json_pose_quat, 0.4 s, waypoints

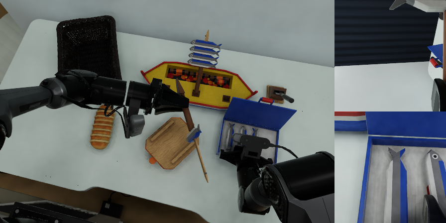R 361 -197 40, 73 2 -68, 4 -100 1, 19. L 346 3 282, 10 -98 -19, -5 19 -98, 14. Camera 116 -16 823, 36 8 -93, 23 -97 0
{"right": {"position": [0.361, -0.197, 0.040], "rotation": [0.002, -0.917, -0.021, -0.399], "gripper": 0.019}, "left": {"position": [0.346, 0.003, 0.282], "rotation": [0.021, -0.049, 0.771, -0.635], "gripper": 0.014}}

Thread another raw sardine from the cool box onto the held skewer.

{"right": {"position": [0.359, -0.197, 0.050], "gripper": 0.008}, "left": {"position": [0.366, 0.018, 0.220], "rotation": [0.058, 0.030, 0.813, -0.579], "gripper": 0.000}}
